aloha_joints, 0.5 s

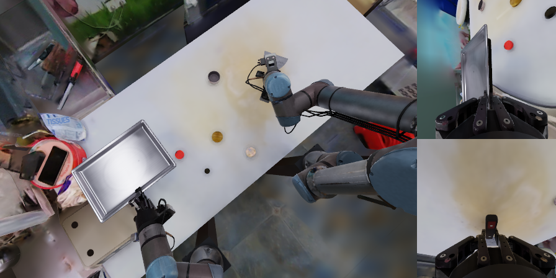R joints 80 -82 134 -167 -116 44, 486 -419 110, 30 -51 -81, 86 51 -1, 26. L joints 49 -121 158 -170 -60 -118, 422 337 203, 78 0 -63, -63 0 -78, 7. Camera 332 78 904, 12 -10 -99, -62 -78 0
[0.854, -2.104, 2.752, -2.972, -1.047, -2.056, 0.08, 1.402, -1.425, 2.343, -2.923, -2.033, 0.771, 0.30]

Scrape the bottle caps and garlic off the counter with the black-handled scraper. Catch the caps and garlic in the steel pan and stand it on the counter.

[0.096, -2.111, 2.664, -2.260, -0.665, -2.962, 0.00, 1.371, -1.702, 2.299, -2.425, -1.756, 0.632, 0.00]
